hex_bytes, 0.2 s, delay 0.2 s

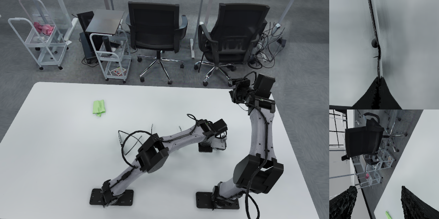R 335 634 550, -22 50 83, 21 86 -46, 60. L 236 885 338, 22 97 5, -10 8 -99, 2. Camera 936, 2 84 54, 100 -2 0

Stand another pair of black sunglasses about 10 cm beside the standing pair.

7FB7FE8048008008005DC800800800802802800DA0
